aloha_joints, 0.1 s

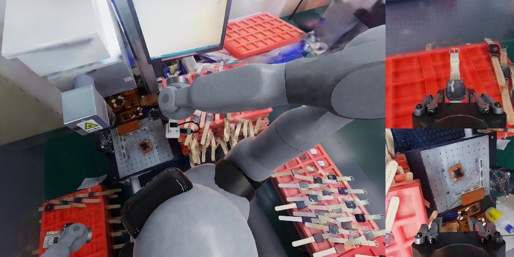R joints -58 -69 52 135 43 3 -35, 366 -131 531, 46 11 -88, 47 81 35, 51. L joints 142 12 -55 -108 -136 -34 -46, 354 554 159, 40 51 -77, 81 -58 4, 36. Camera 25 -31 1166, 31 -25 -92, -65 -76 -1
[2.471, 0.211, -0.966, -1.889, -2.366, -0.598, -0.798, 0.40, -1.021, -1.200, 0.907, 2.353, 0.746, 0.045, -0.619, 0.56]

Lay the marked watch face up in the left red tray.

[2.502, 0.182, -0.954, -1.853, -2.382, -0.607, -0.783, 0.24, -1.021, -1.200, 0.907, 2.353, 0.746, 0.045, -0.619, 0.56]
